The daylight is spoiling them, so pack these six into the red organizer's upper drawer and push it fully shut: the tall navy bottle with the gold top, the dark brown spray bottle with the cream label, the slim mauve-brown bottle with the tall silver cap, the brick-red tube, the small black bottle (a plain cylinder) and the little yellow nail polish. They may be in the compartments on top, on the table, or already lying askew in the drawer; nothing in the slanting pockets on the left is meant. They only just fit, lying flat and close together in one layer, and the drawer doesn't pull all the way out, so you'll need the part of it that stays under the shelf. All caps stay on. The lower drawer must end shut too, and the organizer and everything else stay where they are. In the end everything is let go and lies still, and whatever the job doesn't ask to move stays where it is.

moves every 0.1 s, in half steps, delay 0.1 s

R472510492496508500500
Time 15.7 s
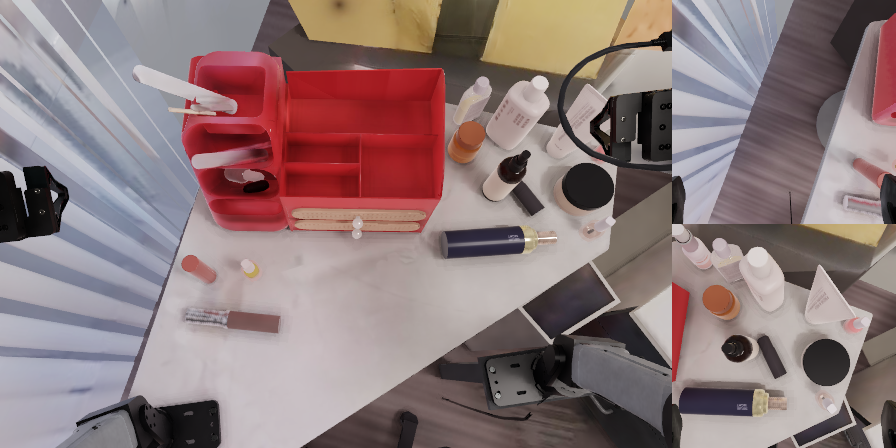C573 R587624318495587549599499512098 L412628295495588546599500512098

R445518484492516501500
R431524479490526501500
R438524472494536500482
R446526466496540496482
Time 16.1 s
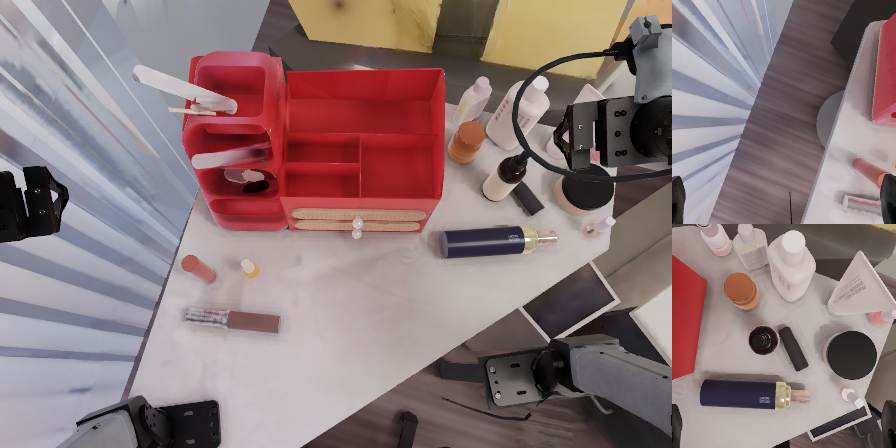C573 R574629316496590543599499511089 L412628295495588546599500512098

R450524464499540492491
R454524469507536490479
R454526473513534489480
R456526475517530487491
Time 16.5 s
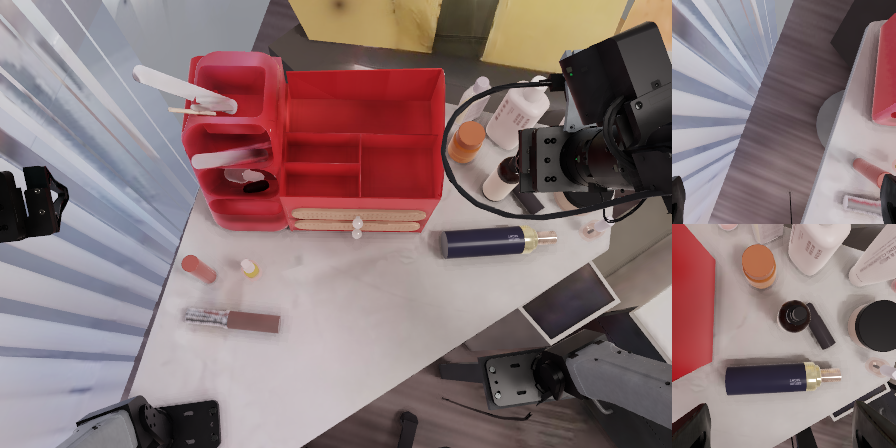C573 R562636308506592539600493503061 L412628295495588546599500512098

R451522483525526490481
R449524490531520490481
R448526492533516492491
R446528494532512494493
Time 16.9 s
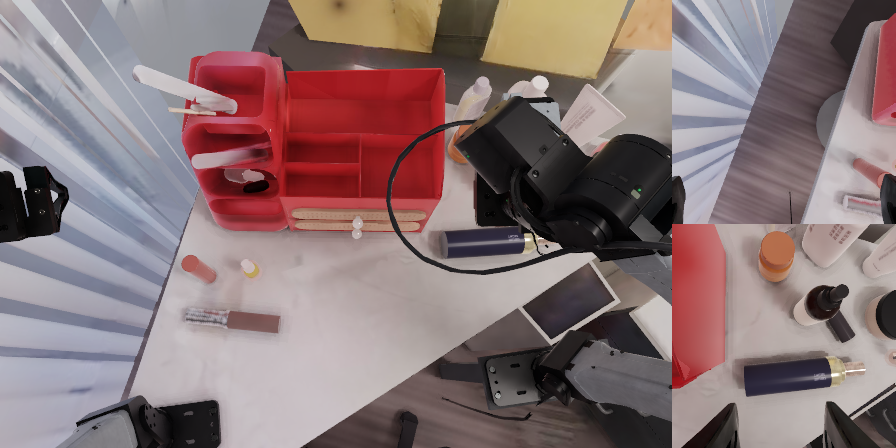C573 R551641303512587548599487500042 L412628295495588546599500512098

R444528496534508496493
R442528496534506498500
R442528494532502500500
R440528492532500504500
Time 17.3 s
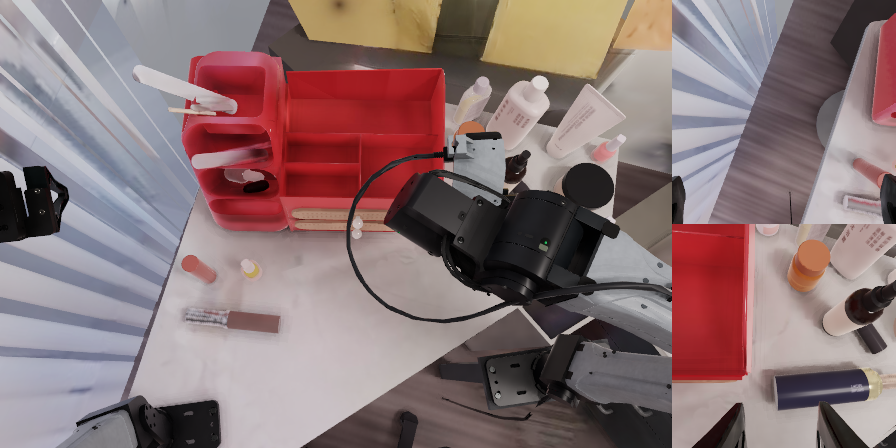C573 R539648300511579560599486501036 L412628295495588546599500512098

R440528492532498504500
R441530488532496506500
R441530486530496508500
R447528486528496508500
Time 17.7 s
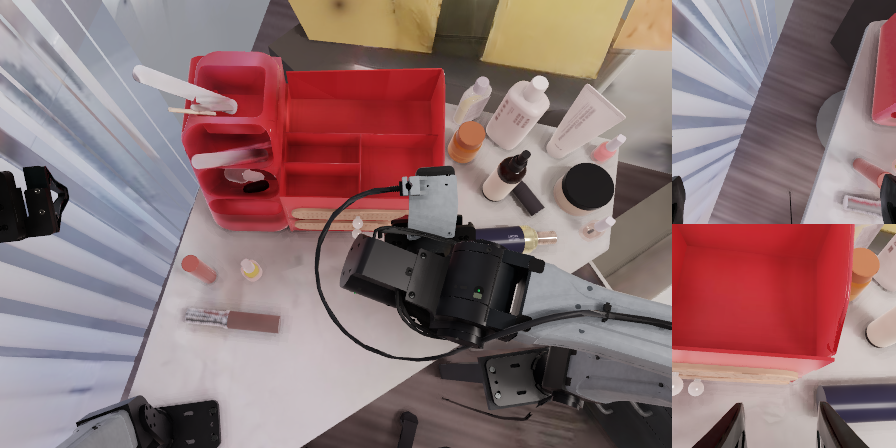C573 R527655297503571570599490506036 L412628295495588546599500512098

R466516494522498506500
R474512494520498505500
R476508494518498507500
R474510492516498507500
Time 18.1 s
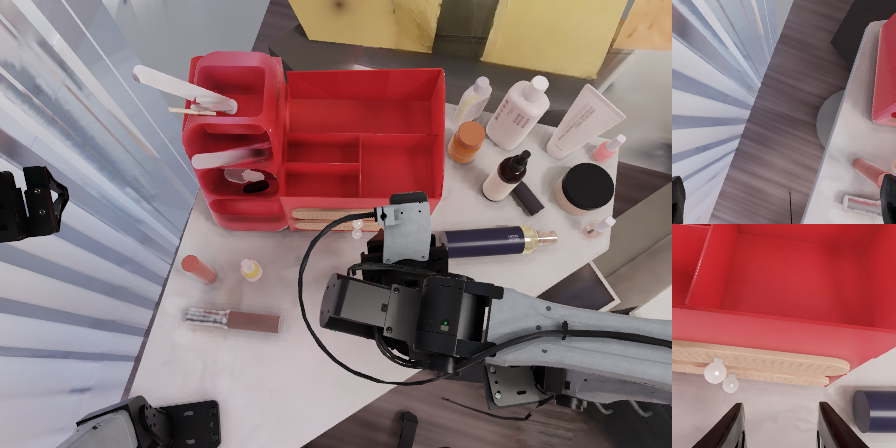C573 R520659294497566575599494510036 L412628295495588546599500512098

R480510495514500505500
R484508497514500505500
R486506499514500505500
R490504499512500503500
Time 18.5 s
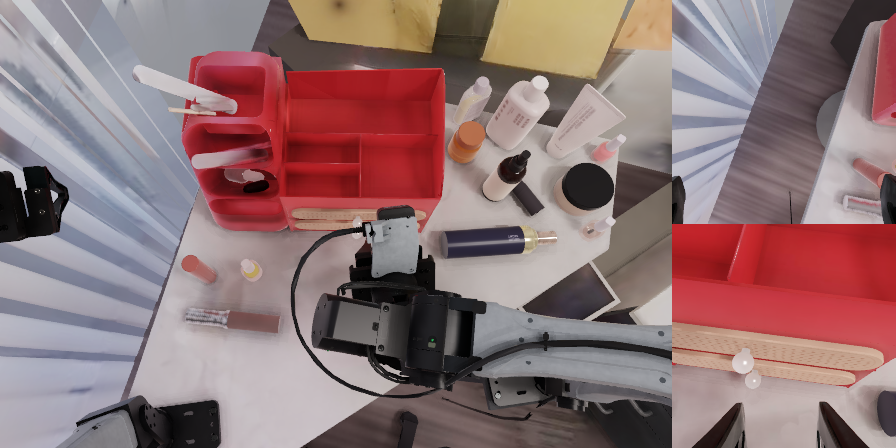C573 R516661292493563578599496512036 L412628295495588546599500512098

R490502499510500503500
R488502497510500503500
R488504499510502503500
R494502502510502503500
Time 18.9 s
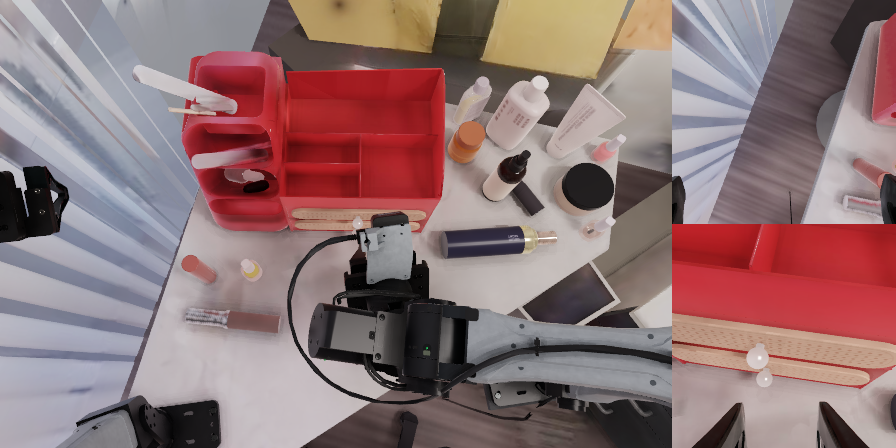C573 R514662291491561579599497514036 L412628295495588546599500512098

R500498504508504503500
R502494504508504501500
R500492504508502501500
R500494504506502500500
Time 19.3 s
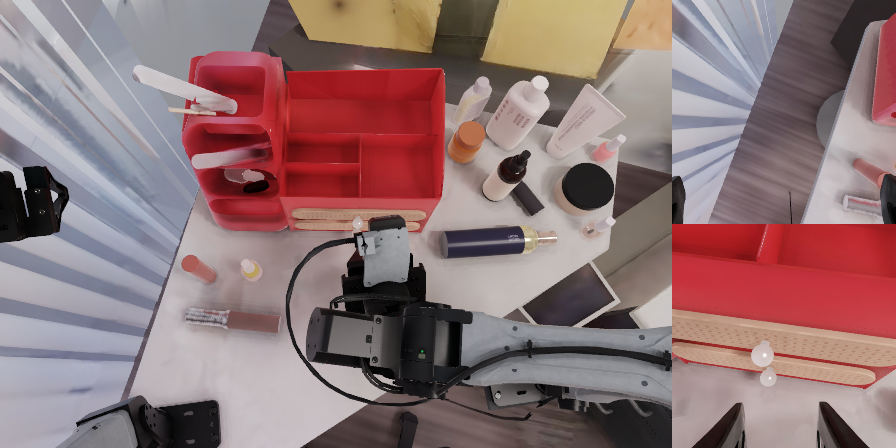C573 R514663291491560579599497514036 L412628295495588546599500512098

R502494504506502500500
R502494504506502500500
R502494504506502500500
R502494504506502500500
R502494504506502500500
R500494504506502500500
R500496502
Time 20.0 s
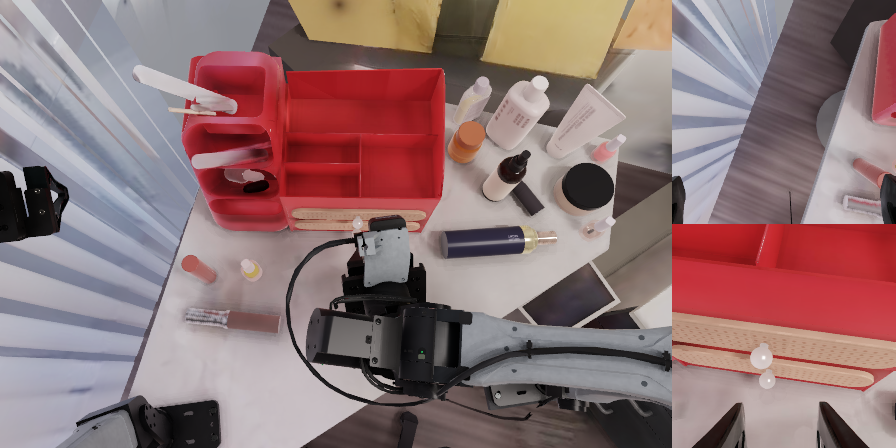C573 R514663291491559580599497513036 L412628295495588546599500512098

hold
hold
hold
hold
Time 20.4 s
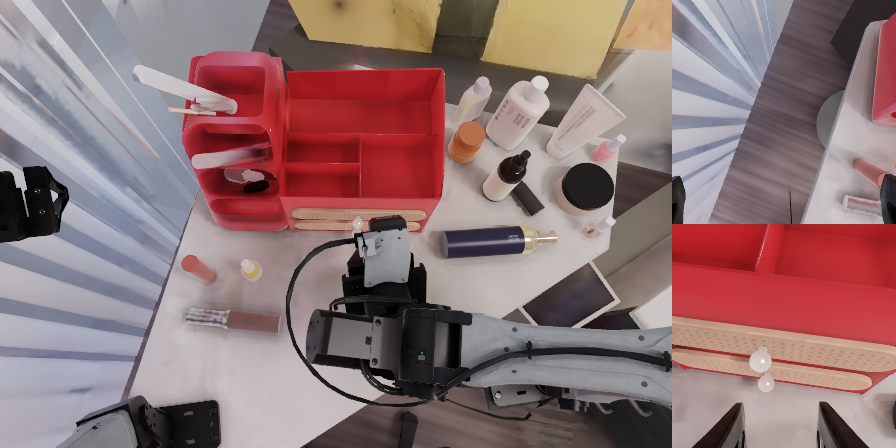C573 R514662292491558581599497513036 L412628295495588546599500512098

R489514513
R478526527500502502500
R486524523
R494526528499502492500
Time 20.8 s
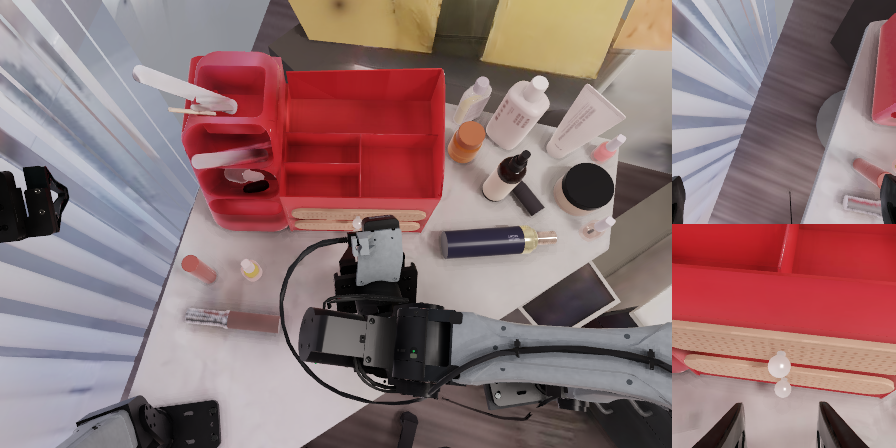C573 R510665293490557582599500512036 L412628295495588546599500512098

R494524530498500494500
R492526532496500494500
R499520520497498492500
R501518516496498494500
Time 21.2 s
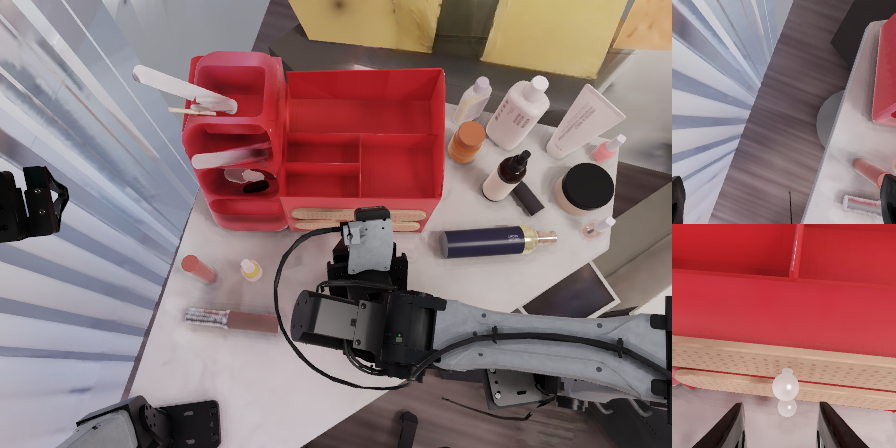C573 R509668297491556582599499511036 L412628295495588546599500512098

R501518516496498496500
R503520520494498496500
R503520518494498494500
R501520516494496494500
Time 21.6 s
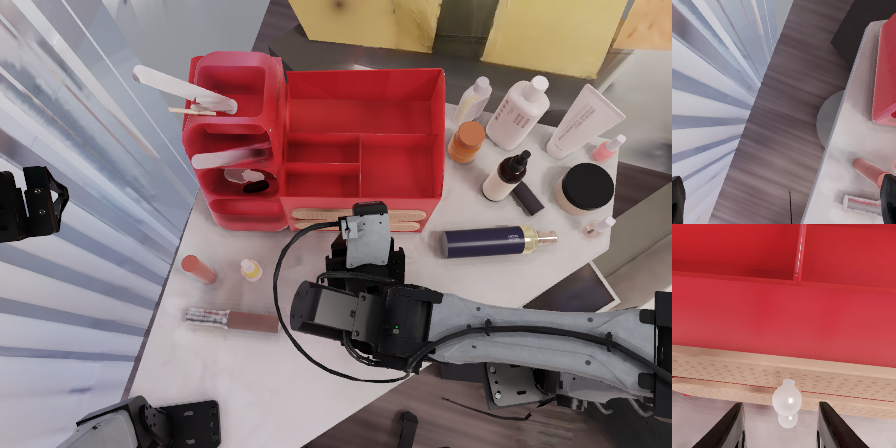C573 R509669300491556582599499511036 L412628295495588546599500512098

R501520516496496496500
R501518514496498496500
R503514510494498494500
R502510506494498496500
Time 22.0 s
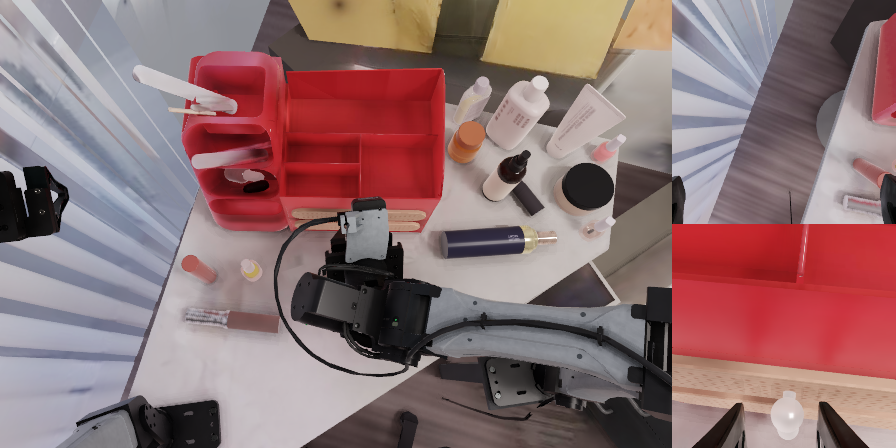C573 R508671301491556582599499512036 L412628295495588546599500512098

R502506506
R502504504
R502504504
R502504504
R502504504
R502504504
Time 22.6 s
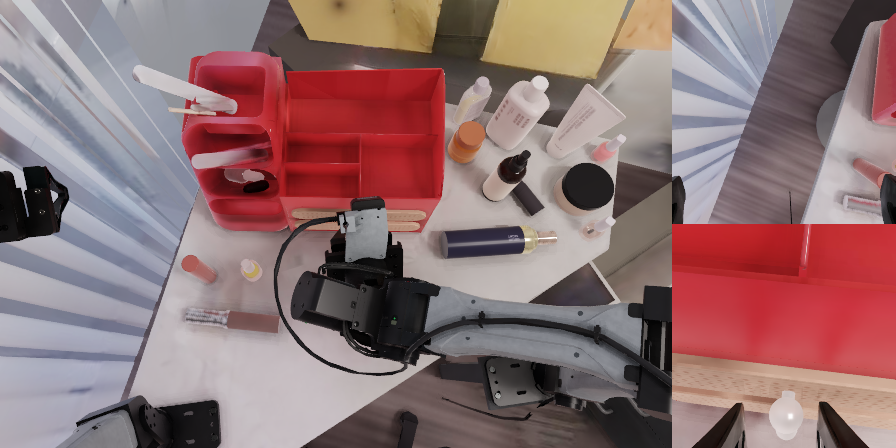C573 R509672301491557582599498512036 L412628295495588546599500512098

R502504504
hold
hold
hold
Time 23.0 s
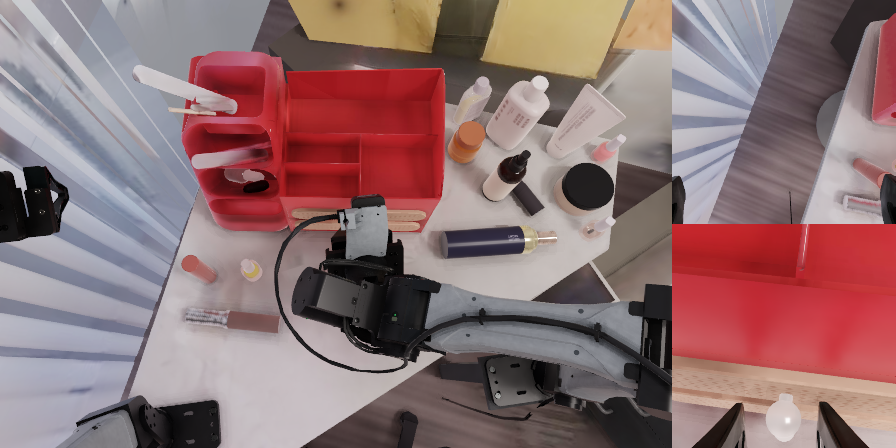C573 R509672302491558581599498512036 L412628295495588546599500512098

R500498502500500500495
R500498500500500500495
R500498500500500500492
R498498500500500500492
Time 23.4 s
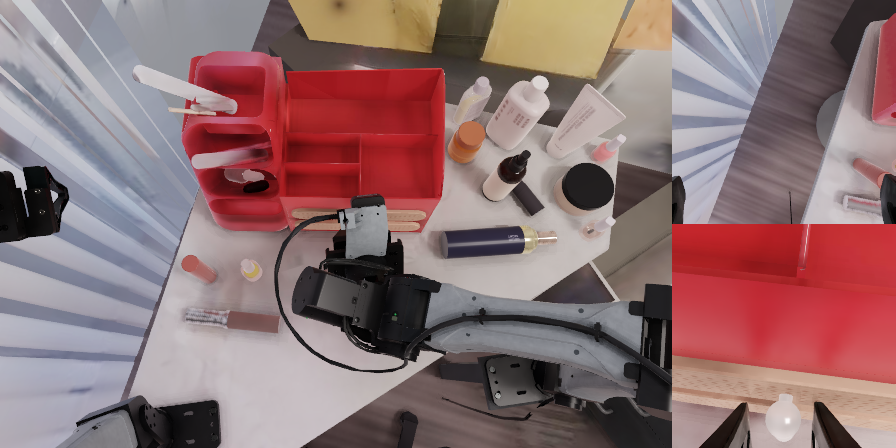C573 R509672302491558581599498512029 L412628295495588546599500512098

R500498500500500500492
R498498500500500500492
R498498500500500500492
R498498500502500500492
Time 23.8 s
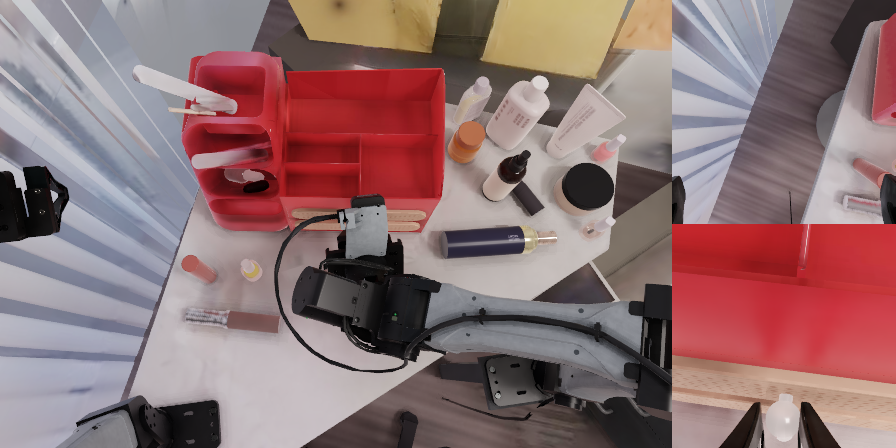C573 R509672302492558581599497512017 L412628295495588546599500512098

R498498500500500500493
R496498500500500502493
R496498500500500502495
R496498500500500502495
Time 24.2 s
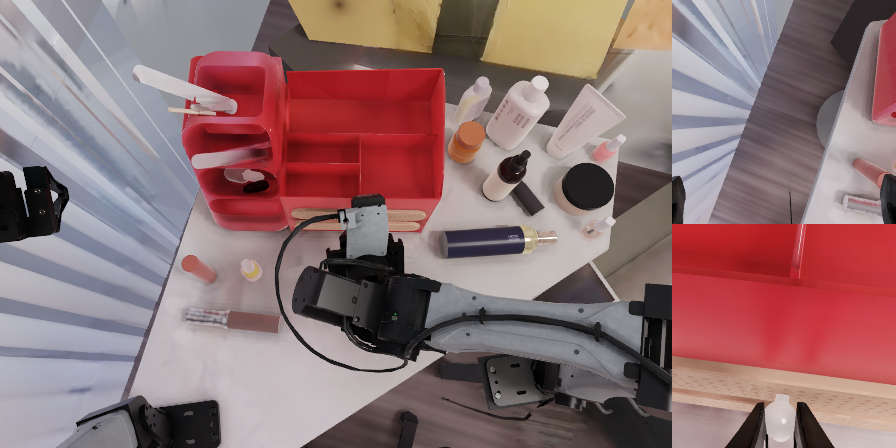C573 R509672302492558581599497512016 L412628295495588546599500512098

R496498470500500502506
R496500440
R496498418
R494498409
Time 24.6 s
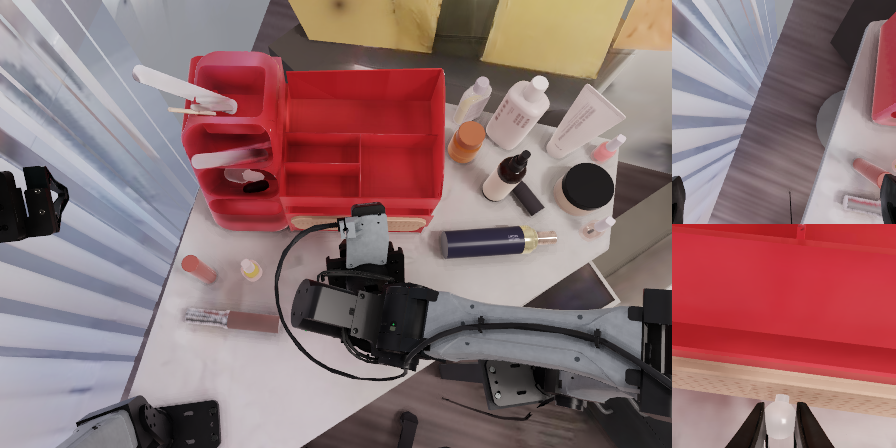C573 R509672295492559581599497513016 L412628295495588546599500512098

R494498439
R492498441502504506500
R492500439502504506500
R492500441502502506500
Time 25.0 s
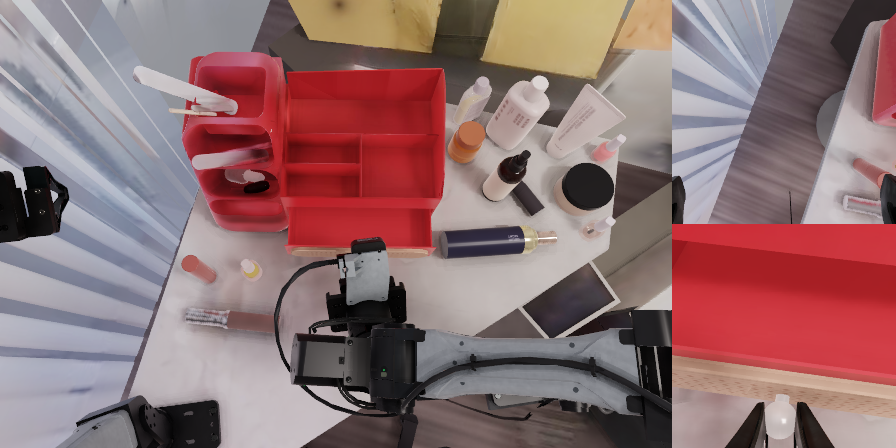C573 R509672284492558581599495513016 L412628295495588546599500512098

R491500449501504508500
R493500453500504506500
R493500457500504506500
R492500463499502508500
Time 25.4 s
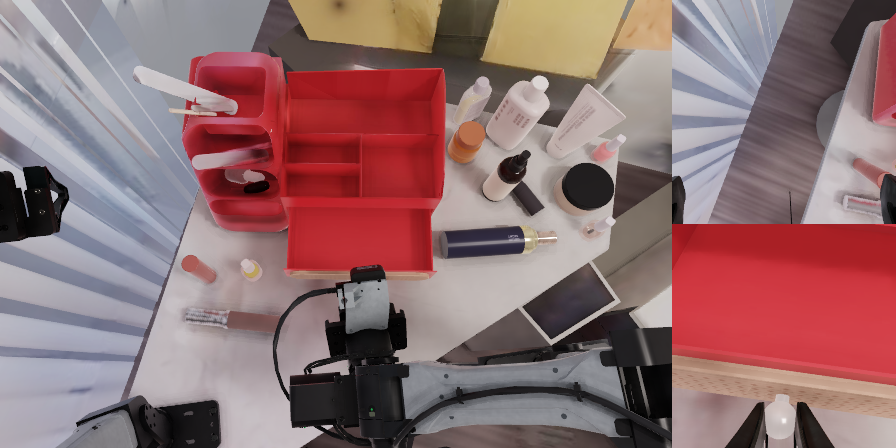C573 R509672277493558581599495513016 L412628295495588546599500512098

R492500467499502508500
R492500473498502506500
R494500476498502506500
R494500476498502506500
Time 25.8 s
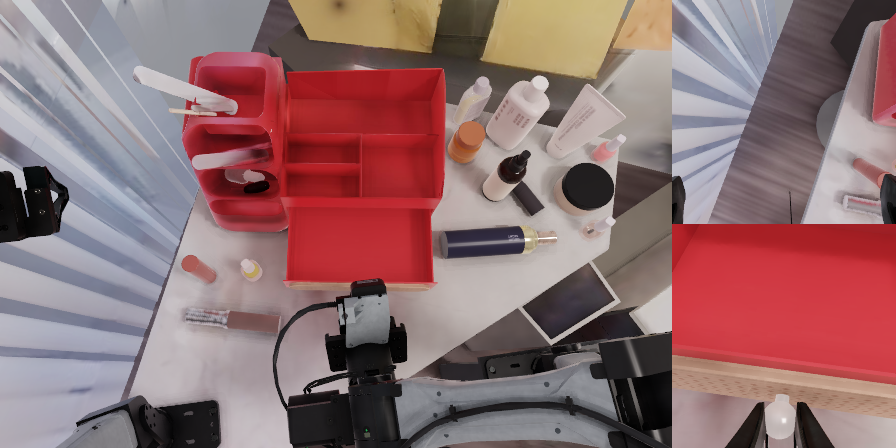C573 R509672275492557582599496512016 L412628295495588546599500512098

R492500471498502506500
R492500471498502506500
R492500475498502506500
R493500481498502506500
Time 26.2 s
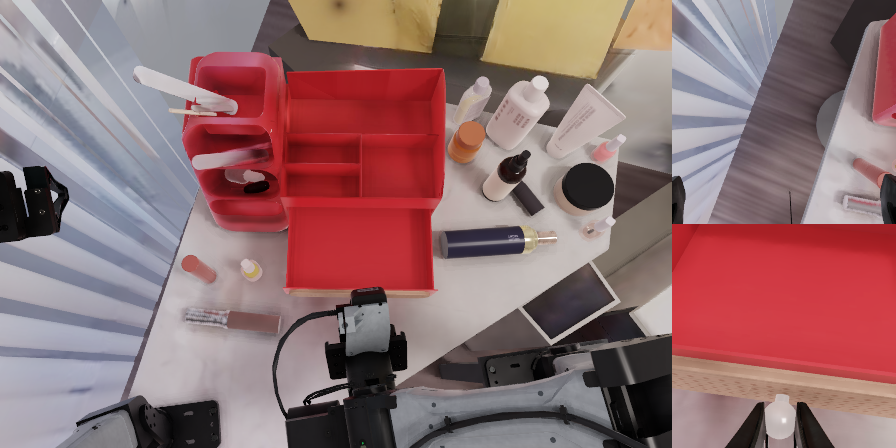C573 R509672272492557582599496512016 L412628295495588546599500512098

R493500485498502506500
R493500487
R493500487
R493500487
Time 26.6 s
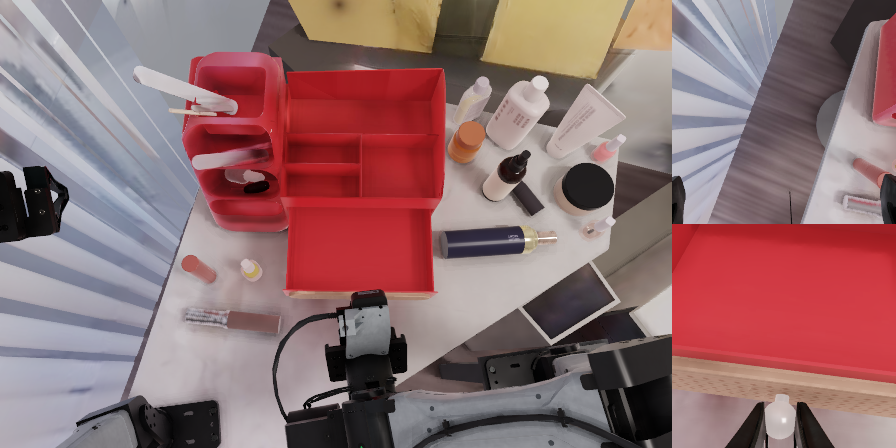C573 R509672271493556582599496512016 L412628295495588546599500512098

R493500489
R493500491
R494500494
R494500496
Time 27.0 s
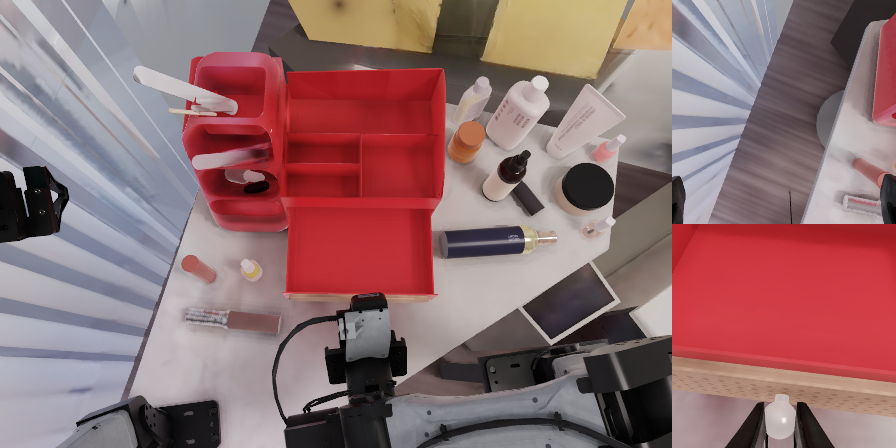C573 R509672271493556582599496511016 L412628295495588546599500512098

R494500496
R496500496
R496500496
R496500496
R496500496
R496500496
R496500496
R496500498
R496500498
R496500498
R496500498
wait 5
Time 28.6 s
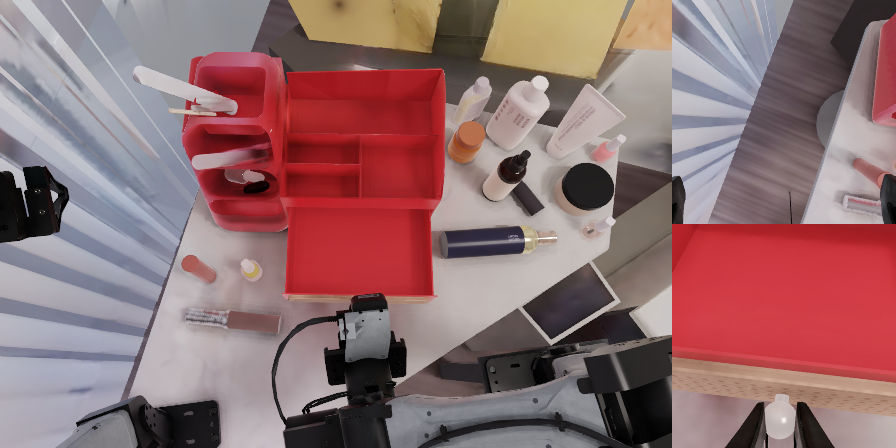C573 R509672270493557582599497511016 L412628295495588546599500512098

hold
R500500500500498498516
R500500500500498498516
R502496502502498498510
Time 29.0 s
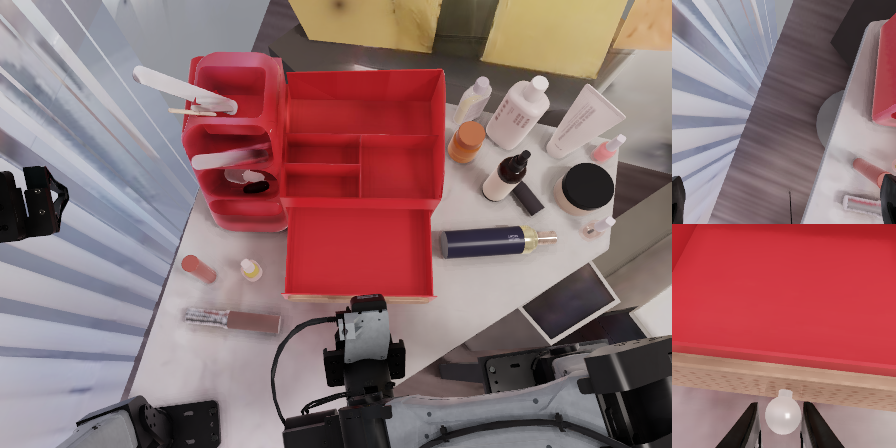C573 R508673269492560580599499511030 L412628295495588546599500512098

R503494508506500496500
R503490510508500497500
R503490512508500497500
R504462496508500499500
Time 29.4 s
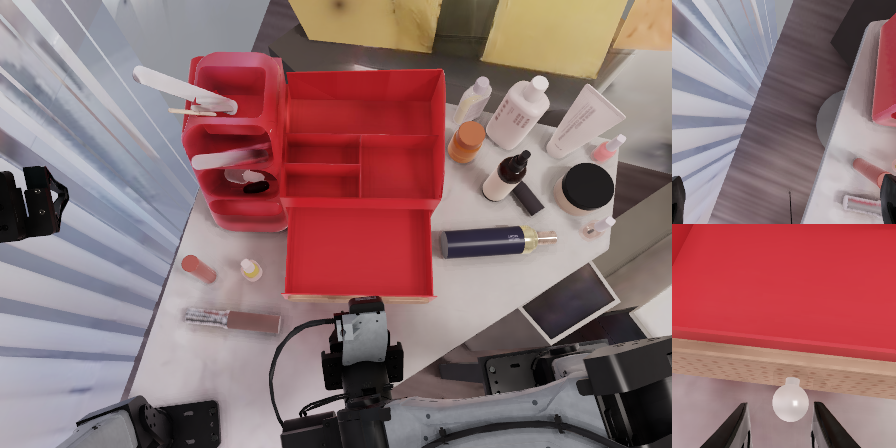C573 R508674269492561579599499511031 L412628295495588546599500512098

R506432478510500499500
R508412472506504504500
R511410479499512512500
R528430508491524517500
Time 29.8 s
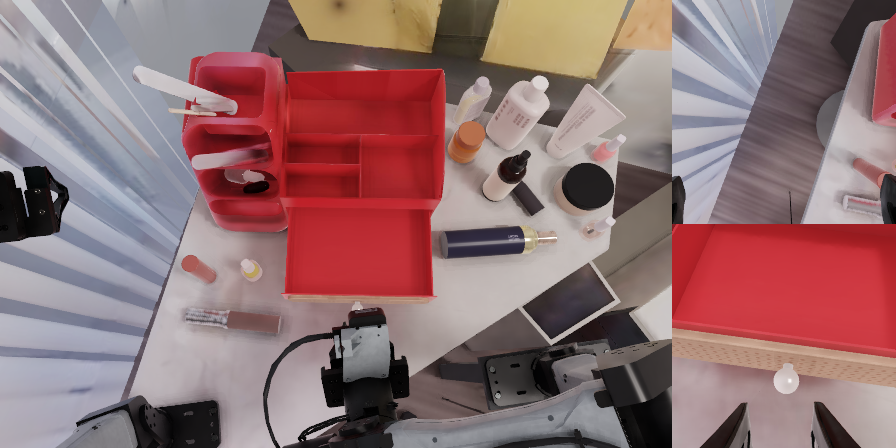C573 R509662263494561579599496511031 L412628295495588546599500512098

R538446531483532521500
R551456542479536521500
R559456552476540522500
R563462548477540520500
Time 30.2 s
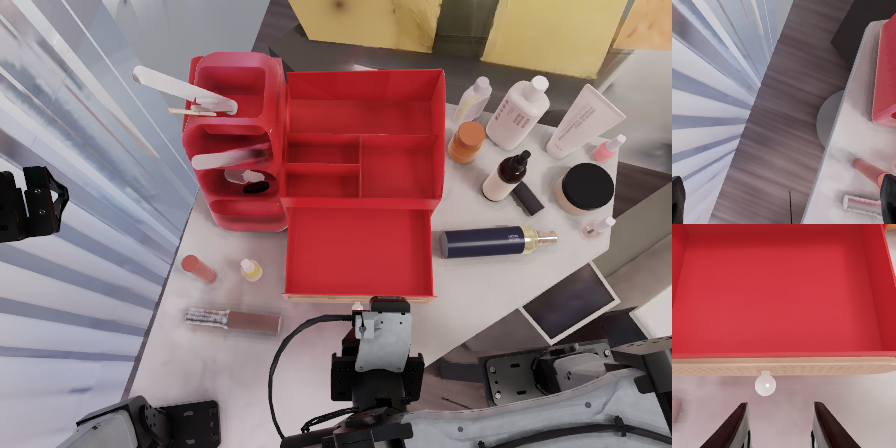C573 R514656266501571571600505494031 L412628295495588546599500512098

R565468545475540518500
R565474541475540516505
R566476537477540516505
R568482535477540516507
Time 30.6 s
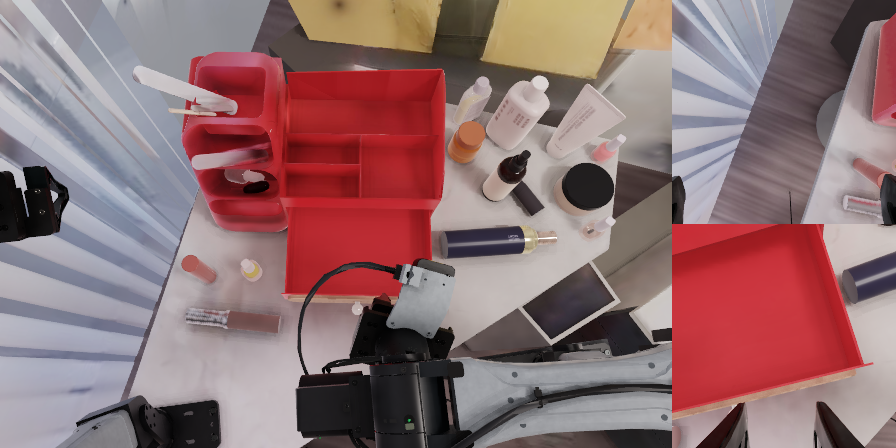C573 R523653272508581558595511471036 L412628295495588546599500512098

R568486533477540514505
R570494531477542512508
R570502529477542510506
R570512527477542508508
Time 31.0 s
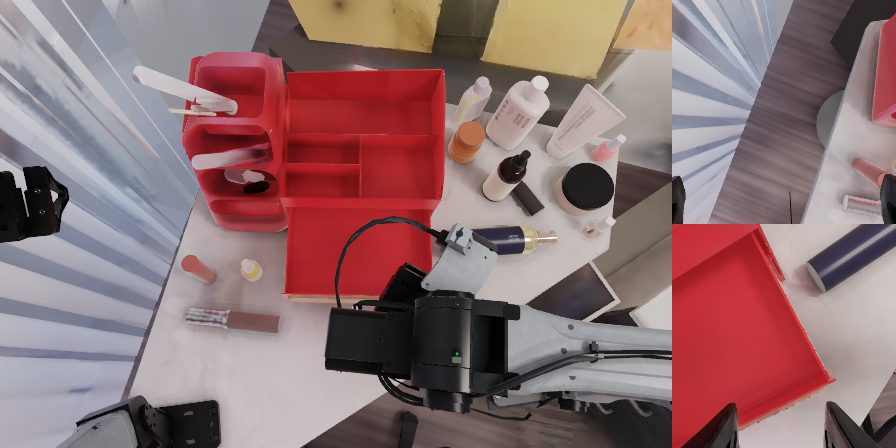C573 R530652276510590543584515449045 L412628295495588546599500512098

R574520527478542506506
R572528527478542504509
R570532525478542502506
R568540527480542505510
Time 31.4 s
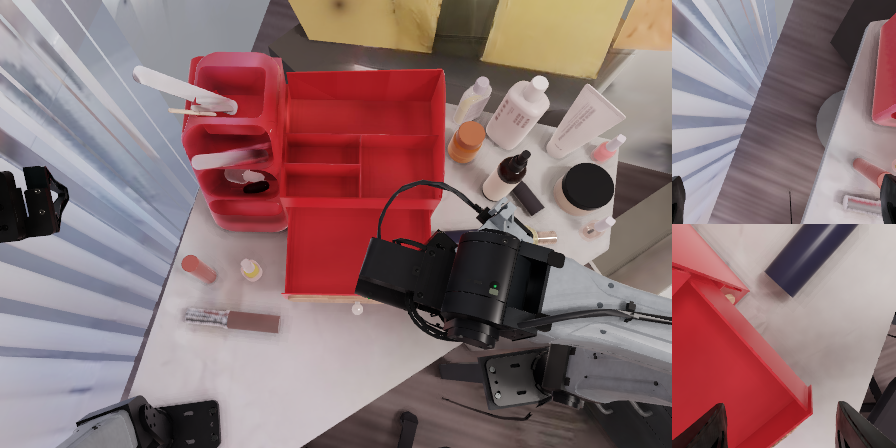C573 R539655281514595527569511428056 L412628295495588546599500512098

R568546529480542505507
R572552531478542504508
R572556531478540504505
R574560529480536503500
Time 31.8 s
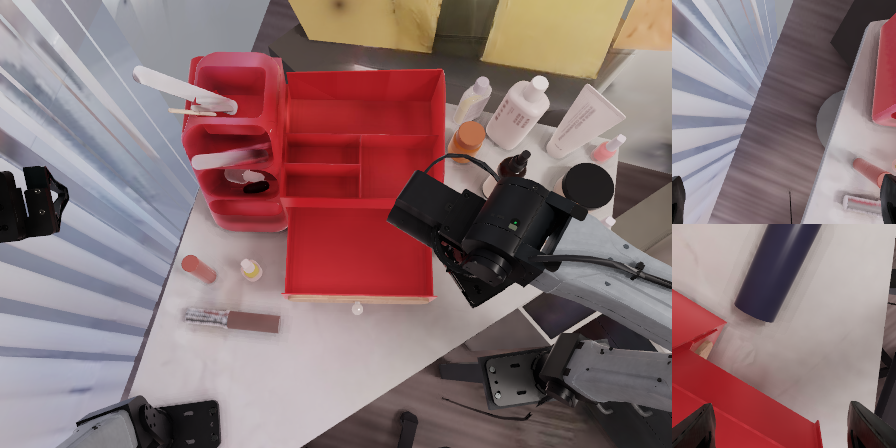C573 R547662288512598512546505412067 L412628295495588546599500512098

R576560527480532503500
R565546517484522501500
R565546515486520501500
R567550515486522503500
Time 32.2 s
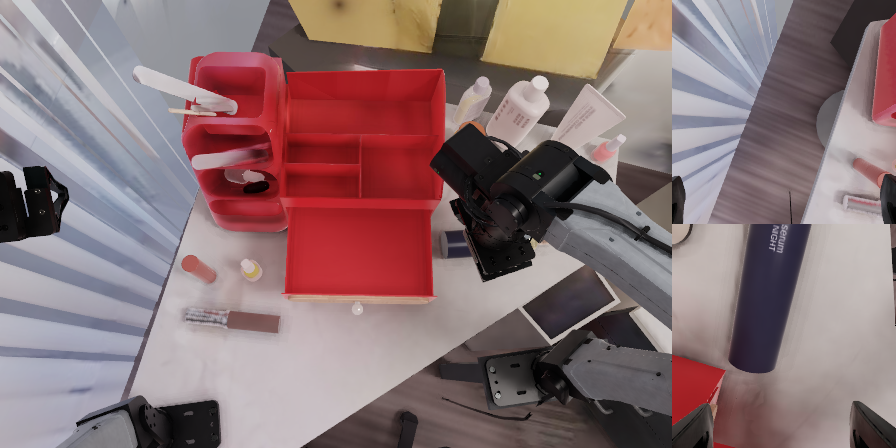C573 R555669294508600503529501404067 L412628295495588546599500512098

R573554513486522501500
R554540500488512497500
R548534495488508497500
R546532495490508499500
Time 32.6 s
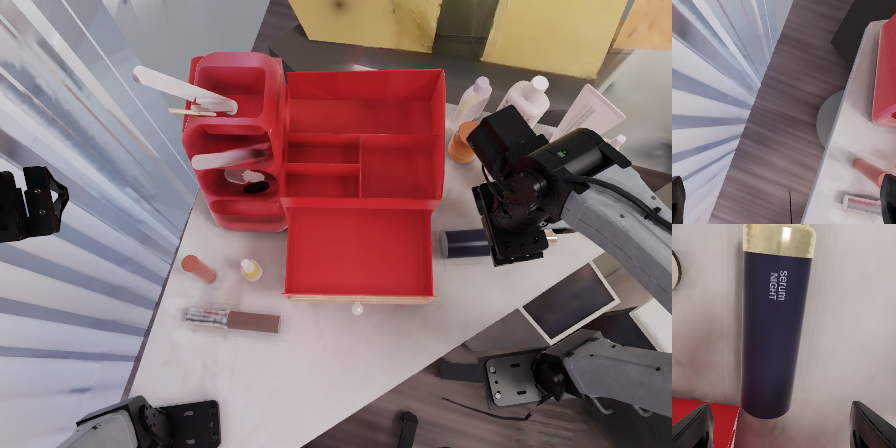C573 R561675298503600499518498402067 L412628295495588546599500512098

R552534498490510497500
R547532493490508497500
R543528491492506495500
R539526489492504495500
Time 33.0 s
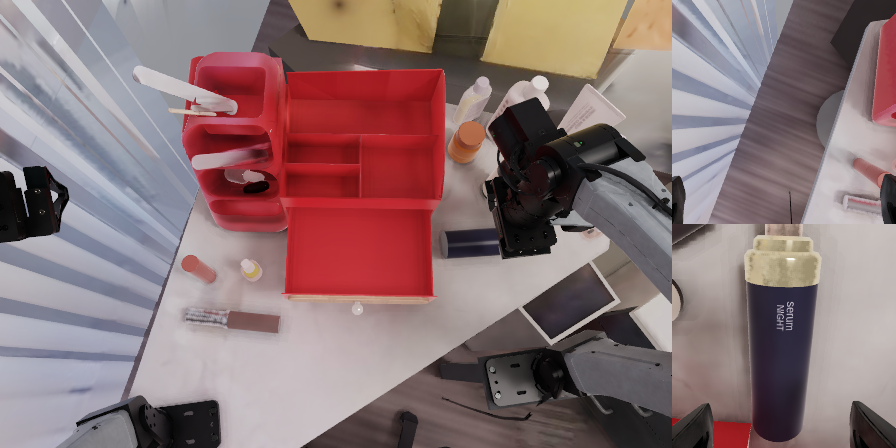C573 R565677300500600497511497401067 L412628295495588546599500512098

R537526487492504495500
R537524487492504495500
R537524487492504495500
R535524486492504495500
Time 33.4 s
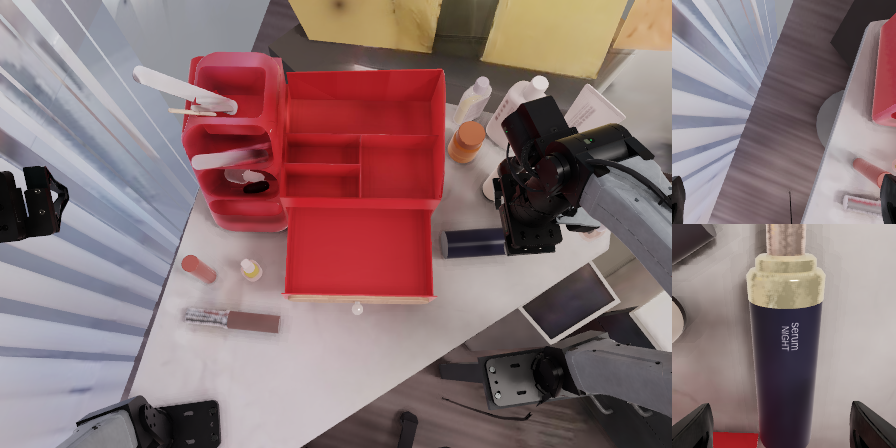C573 R568679301498600497508497400067 L412628295495588546599500512098

R529522482492502493500
R525518480492500493500
R523516480492500493500
R523516482492500493500
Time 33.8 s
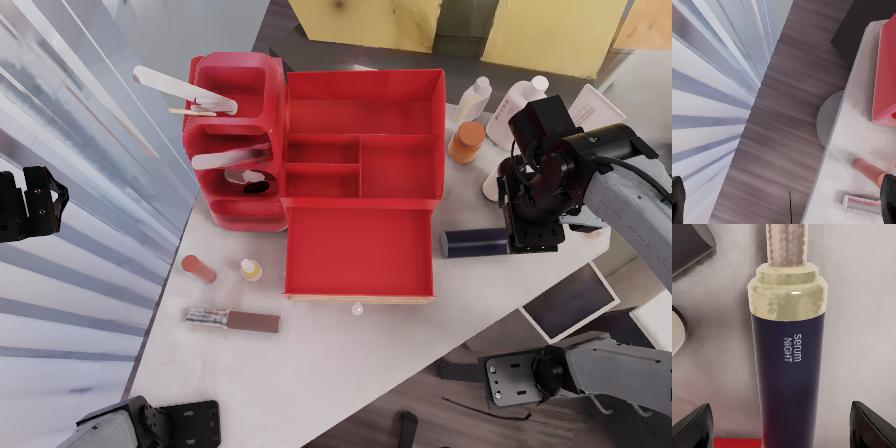C573 R569679301497600497507497400067 L412628295495588546599500512098

R523516482492500493500
R523516482493500491500
R523514482493500491500
R523514482495500492500
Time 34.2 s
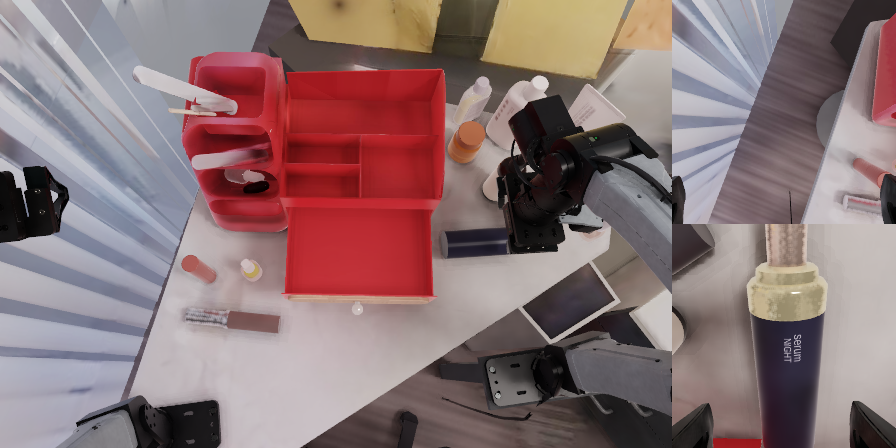C573 R569680301497600496507496400067 L412628295495588546599500512098

R523514482495500492500
R523514482495500492500
R523514482495500492500
R523514482495500492500
R523514482495500492500
R521510487496500494500
R517504493498498494500
R510500495
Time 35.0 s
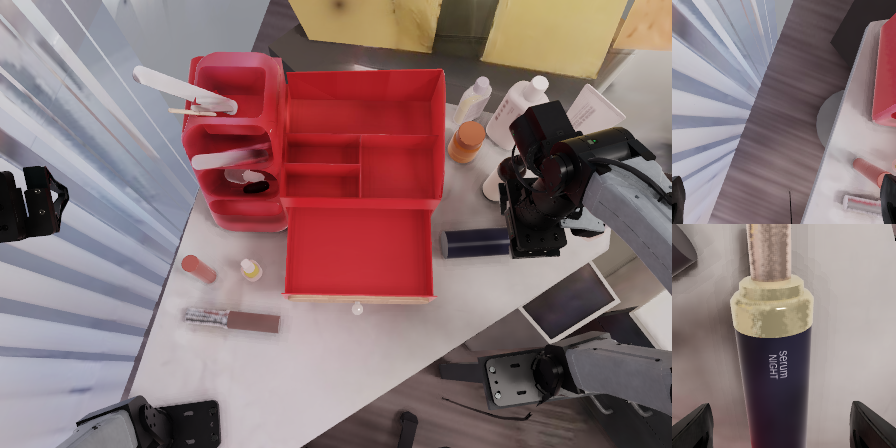C573 R570682299499600494507494400067 L412628295495588546599500512098

R508498497
R508500497
R506498498
R506500498
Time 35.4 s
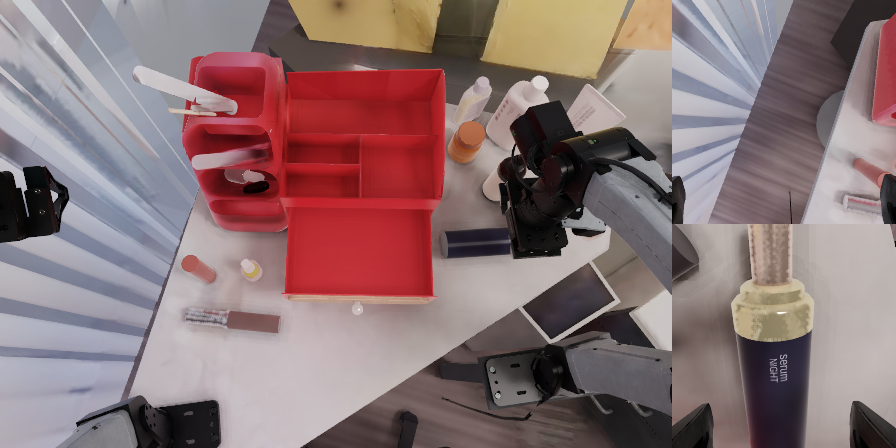C573 R571682300500600494508494400067 L412628295495588546599500512098

R506500498
R506498496
R506500496
R506500498
R506498496
R506498496
R506498498
R510518501
R512536503
R514546501
R512544497
R510538495
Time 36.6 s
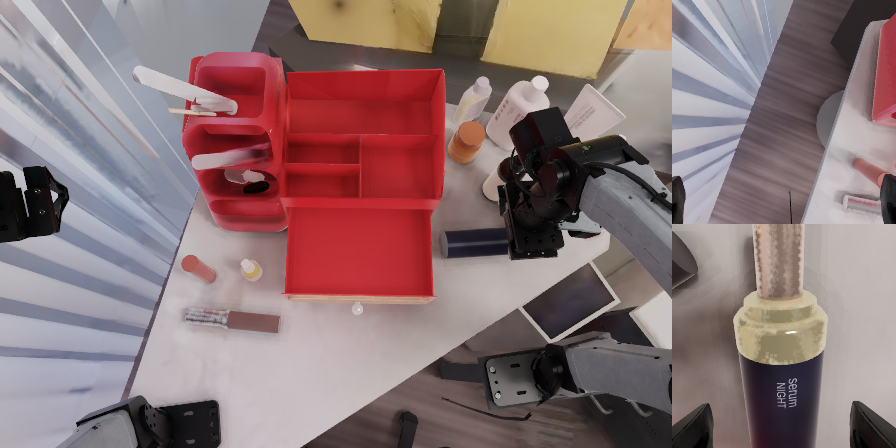C573 R571688300499600495507495400067 L412628295495589546599500512098

R508524495
R508520495
R508520497
R508522497
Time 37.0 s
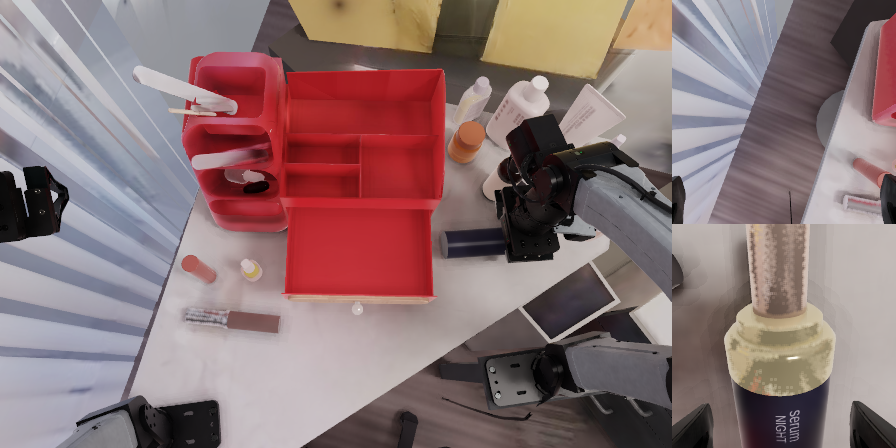C573 R572691300499600495508495400067 L412628295495589546599500512098

R508522495
R506522494
R506522494
R506516494
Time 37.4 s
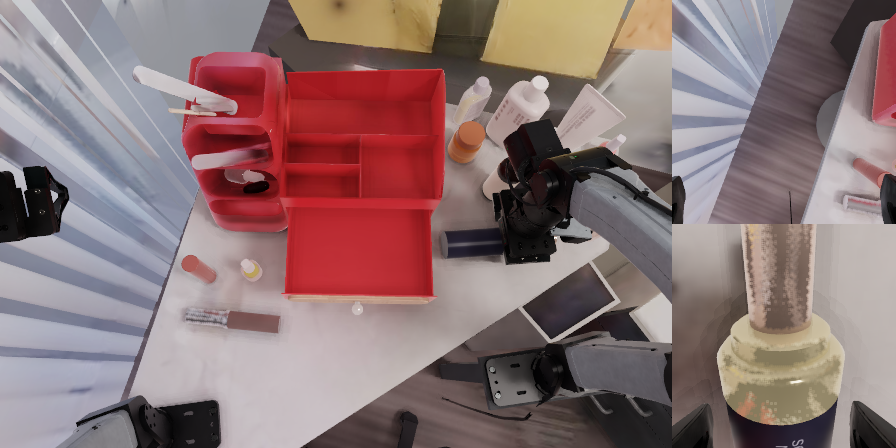C573 R572694300499600495508495400067 L412628295495589546599500512098

R506510494
R506506496
R506506496
R506504498
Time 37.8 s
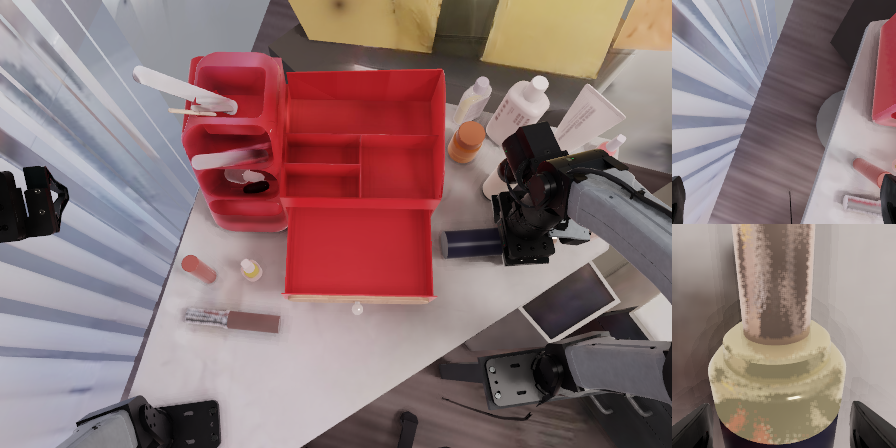C573 R572695300500600494508494400067 L412628295495589546599500512098

R504504498
R504502498
R504502498
R504502498
R504502498
R504502498
R504502498
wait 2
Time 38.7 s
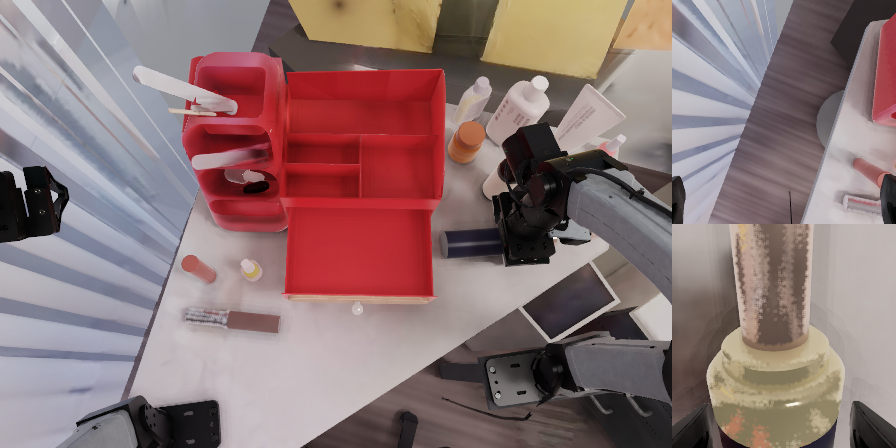C573 R572695300501600494508494400067 L412628295495589546599500512098

hold
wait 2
R500500500500500500460
R500500500500502500460
R500500500500502500460
